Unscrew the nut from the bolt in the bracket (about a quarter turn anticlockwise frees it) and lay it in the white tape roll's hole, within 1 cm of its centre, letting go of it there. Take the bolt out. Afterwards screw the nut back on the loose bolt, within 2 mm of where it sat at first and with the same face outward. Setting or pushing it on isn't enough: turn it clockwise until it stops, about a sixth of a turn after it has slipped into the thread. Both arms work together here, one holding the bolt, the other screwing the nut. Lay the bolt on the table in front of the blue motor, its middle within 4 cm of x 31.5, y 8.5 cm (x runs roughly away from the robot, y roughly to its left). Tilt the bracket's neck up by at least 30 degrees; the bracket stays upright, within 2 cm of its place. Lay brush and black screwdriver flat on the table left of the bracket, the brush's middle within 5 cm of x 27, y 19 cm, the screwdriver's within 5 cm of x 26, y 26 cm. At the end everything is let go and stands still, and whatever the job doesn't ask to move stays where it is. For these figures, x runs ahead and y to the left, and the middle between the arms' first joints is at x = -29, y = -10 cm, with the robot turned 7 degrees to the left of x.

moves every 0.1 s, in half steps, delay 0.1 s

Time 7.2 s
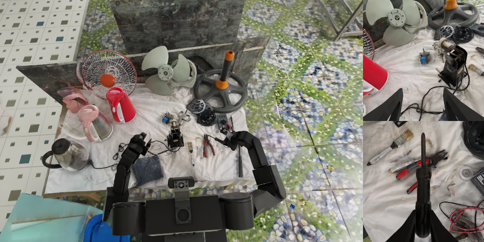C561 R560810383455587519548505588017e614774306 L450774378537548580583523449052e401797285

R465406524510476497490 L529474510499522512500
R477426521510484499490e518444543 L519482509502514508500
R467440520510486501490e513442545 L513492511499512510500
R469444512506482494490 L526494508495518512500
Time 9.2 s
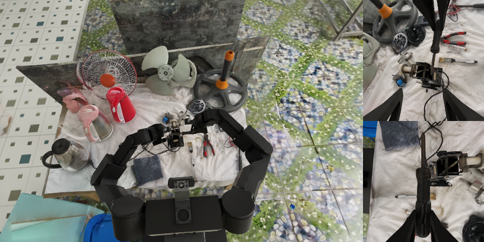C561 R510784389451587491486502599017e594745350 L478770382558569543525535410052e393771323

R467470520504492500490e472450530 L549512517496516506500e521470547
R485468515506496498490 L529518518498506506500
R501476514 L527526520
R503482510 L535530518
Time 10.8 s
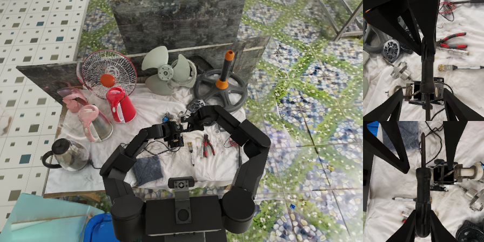C561 R506781391451587491483501599017e591739354 L492779389559571539517535408052e403770331

L506512496
L506512496
L506512496
L504510496
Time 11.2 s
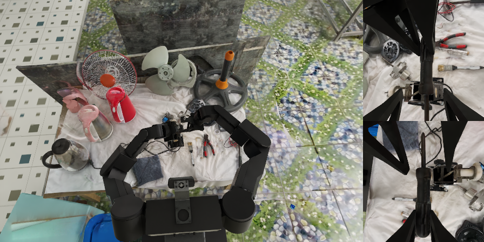C561 R506781391451587491483501599017e591738354 L493780389559571538517535408052e403771331

L502504498
hold
hold
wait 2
L500502500500502500460
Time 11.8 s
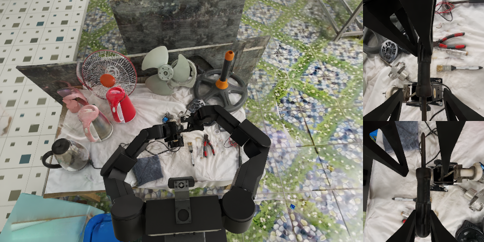C561 R506781391451587491483501599017e591738354 L493781389559572538517534408052e403771331

L502502500500502500460
L502502502500500502463
L502502502500500500483
L504500502500500500484
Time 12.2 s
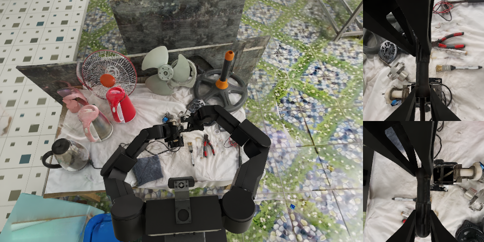C561 R506781391451587491483501599017e591738354 L493781389559572537516534407018e403771331

L500500502500500500484
R500500500500500500521
R498500500500500502521
R498500500500500502518
hold
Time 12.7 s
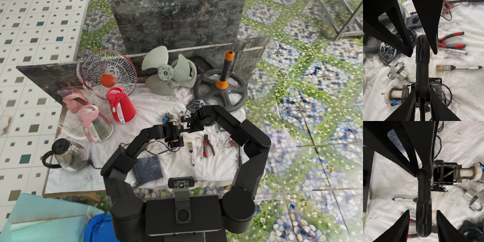C561 R506781391451587491483501599036e591738354 L493782389559572537516534407018e403771331

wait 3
L498498502
L494498502
R506494500 L464496502502496500490
R510486503 L434492502500492500490
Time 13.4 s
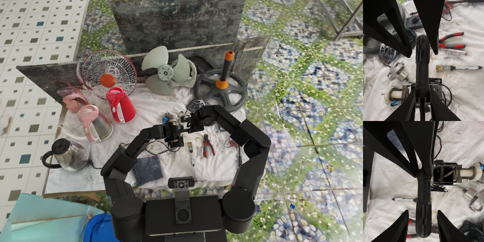C561 R506781391451587491483501599036e591738354 L493782389559572537516534407018e403771331

R510486501 L430496504500490502490
R516486503504496498489e510476501 L430496504502486502490
R522488499504492496489e510474499 L426496506500482500490
R526492502506490494493 L414496505500482500490
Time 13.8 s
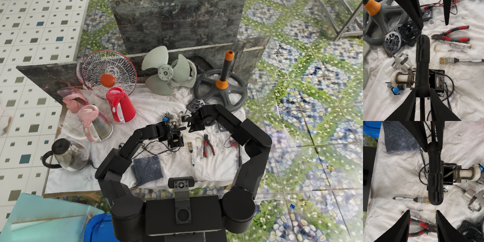C561 R508778391451587491480499598025e592736354 L480781391556572542524534409018e396770326

R518496501502494498500 L438498502502488500490
R518510499504492494500 L444498503502488500490
R522520495508484492500 L436500506500484500490
R524526495508482492500 L415502513500480502490
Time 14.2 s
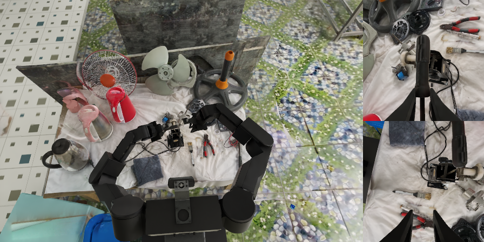C561 R510779389455589490469495595025e592735354 L469781393551572547533534412018e390769321

R518520499504490494500 L439500508502486500490
R514524499504490496500 L441508511500486500490
R514532493506482494500 L431514514498482500490
R511534489504482494500 L411516521500476502490
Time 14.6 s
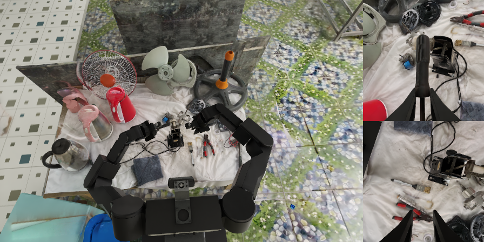C561 R515784388461592490457492590025e592736353 L459782395547571552541534416018e385768316

R502520494504490496500 L433512514500484502490
R494518492504488498500 L439516512498486502490
R495526488506480496500 L431520522498482502490
R489530483506476498500 L412528525498476502490
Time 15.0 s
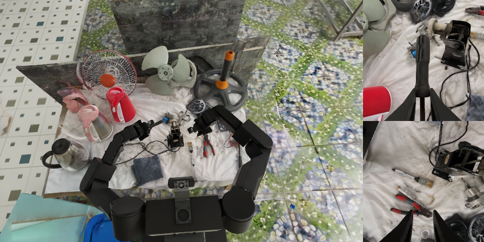C561 R518789387467594491447490584025e592739353 L448784399541571557550535420018e382768312

R485520487504484500500e488510505 L435520514498482502490e489504477
R483518487502486500500e488508505 L441526513498484502490
R497522488508478492500 L439532522500482500490
R489528485508476494500 L428542524496478500490
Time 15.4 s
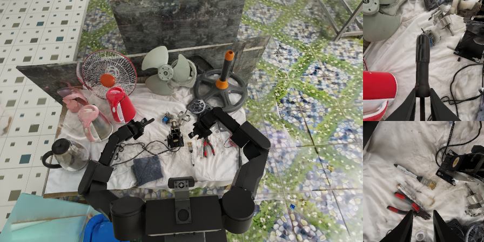C561 R519793385471595491438488578025e591742353 L438788403535571561557535426018e381768309

R477520483502484502500 L445530513496484500490
R477520483504484502500 L449534515498486500490
R487520487510478497500 L445544521500482502490
R485520477508474494500 L437560520496476502490
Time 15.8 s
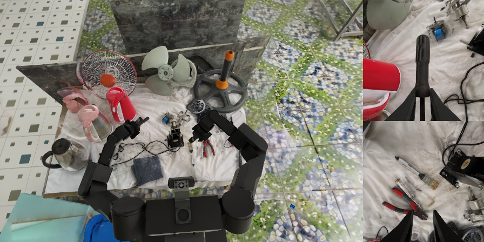C561 R518799383474596492428486568025e589746353 L428796408527571565566535434018e381769308

R491512485508482494500 L459542510496486500490
R487512485506482496500 L473544510498486498490
R489522485508478494500e489488509 L473552518500482498490
R483528477508472494500e487476513 L471574514496480498490
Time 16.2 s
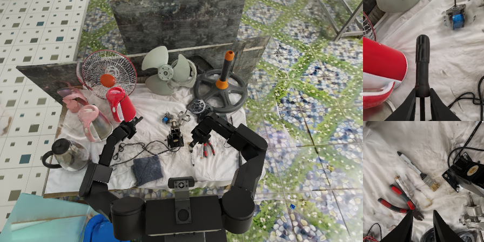C561 R518803382479598495421486560025e589744353 L421803411520571567572536441018e382771307

R489514485506480494500 L478556505496488498490
R493514484504482494500 L486556503496490498490
R491524487508478494500e483458517 L485564509498486500490
R491530481509474490500e477450523 L490582505496486500490
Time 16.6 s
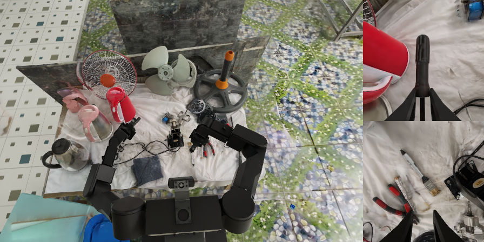C561 R517808380482598497413485548025e587741355 L417813415513571570578536449018e385775308

R501514488507482490500 L496564496494492500490
R494518492506482494500 L492562496494496500490
R487526487508476494500 L492564504500496500490
R487530481509474490500e465474520 L494582502
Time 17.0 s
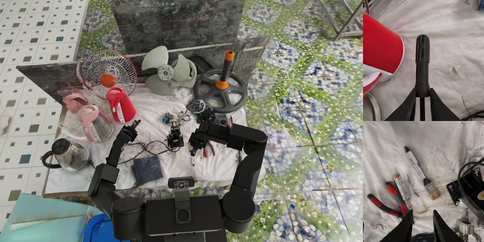C561 R518814378488599502407488534025e584735358 L416827416510571570581536453018e389778309

R481518485504480494500e469476516 L498560496
R487522487509476490500 L494558494494498500490
R487538489515468491500 L492558498
R483552475511460489500 L494556496
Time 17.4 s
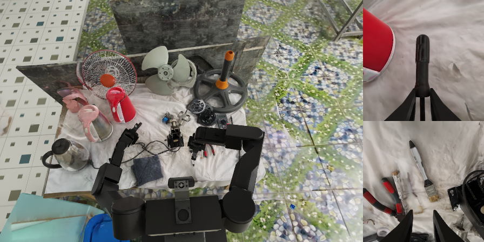C561 R516820377492599508402491517025e579733360 L416838416510571570581535453018e393781311

R481550479511460487500 L496538498
R487552485513464489500 L494516502e510508501
R489556489513466491500 L494510502
R495560486505480490500 L500502504500496498519
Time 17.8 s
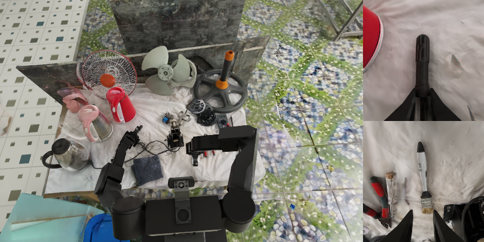C561 R514830376496598517400497491025e571734362 L416844416510572569581535452018e395782312

R495558488500490494500 L496502500500498500519
R494540494 L498502500500500498517
R502520496 L504506496
R496506502 L502504494
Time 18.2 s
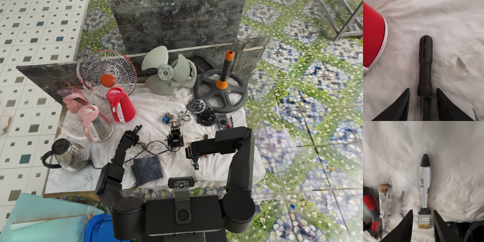C561 R514836374497598517401499487025e568737363 L415843417509571570582535454034e395782312

R494506500 L504504494
R494504498e500516496 L502490492
R496504496e504516496 L503478490
R494504492 L499464488
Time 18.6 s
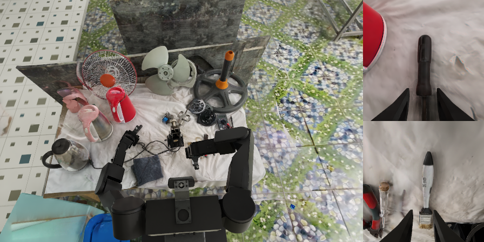C561 R514838374499599517401501486025e567738363 L417842416510573568581534452035e395782311

R498496502 L493456490
R500494506 L482454495
R500494506 L484460497
R502496504 L490474495
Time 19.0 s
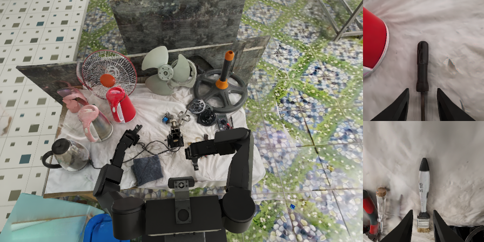C561 R513838374498599517401500487025e567739363 L417836415510573568581534452035e393782309

L488478493
Re510510495 L486480493
Re510512495 L484476495
R504506492 L486474497
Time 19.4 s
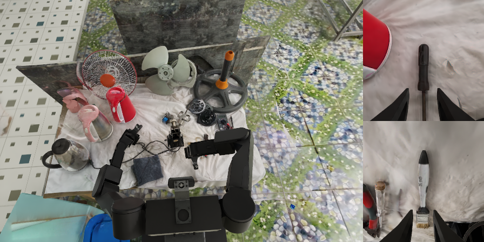C561 R512836375497598519401500486025e568740362 L418834414510573568581533452035e392782309

R508506492 L486474495
R506502496 L486478495
R502502496 L486484495
R502502498 L486490495
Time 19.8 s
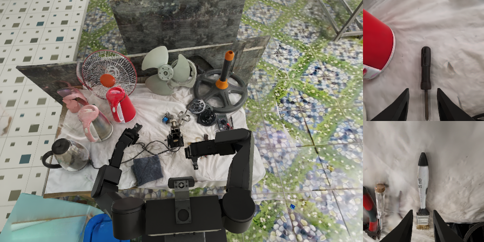C561 R513837374497598517401500487025e569740362 L418831414510572568581534452035e391781308

L486492495
L486492497
L486492497
L488494497
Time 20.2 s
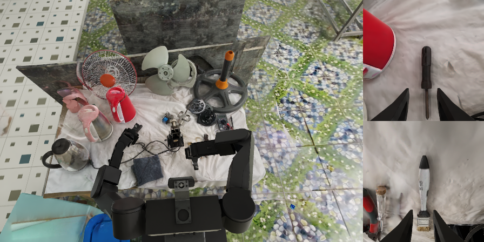C561 R514837374498599517401500487025e569741362 L416830414510572569581534452035e391781308

L496498498
hold
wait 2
R500510498
R498520496
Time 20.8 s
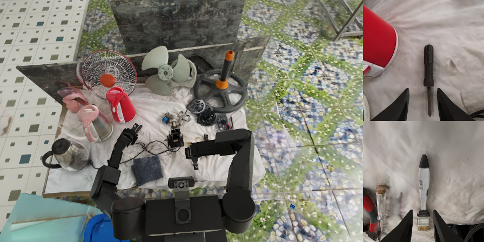C561 R513837374498598517401500486025e569741362 L416830414510572569581534453035e390781307

R500530496500502500500
R500534502
R500530504
R498524504
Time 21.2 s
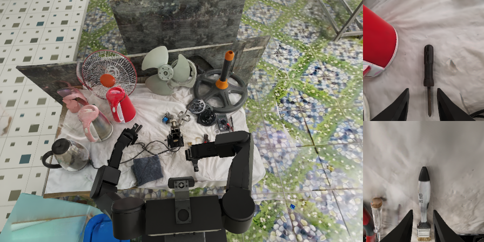C561 R514842373497599517401499487025e569744361 L416830414510572569581534453035e390781307

R494514504
R492508504
R490506501
R490504499
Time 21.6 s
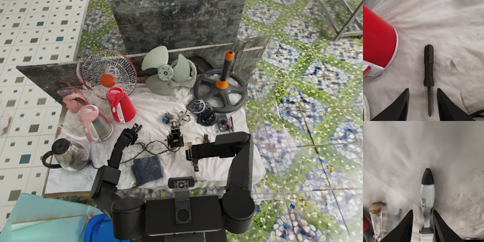C561 R515844374497599517401499489025e569746361 L416830414510572569581534453035e390781307

R490504499500498498474 L500492500502500500519
R490504499500498498474 L500482498504502500519
R490504497500498500488e494510498 L502456492508508502510
R496504498500500500489e498510498 L505436488512514503500
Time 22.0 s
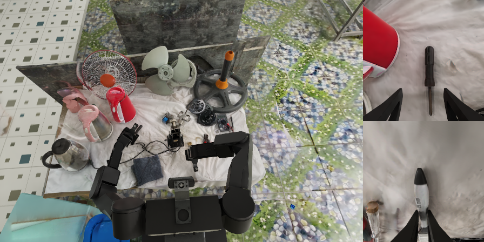C561 R514844374498598517401500488011e568746361 L416828413511571570581535452053e389780306

R498506494498502500489 L506440492512514503500
R500504494498500500489 L511442491518518503500
R498502494 L521436485524526503500
R498484496 L517432477524528505500
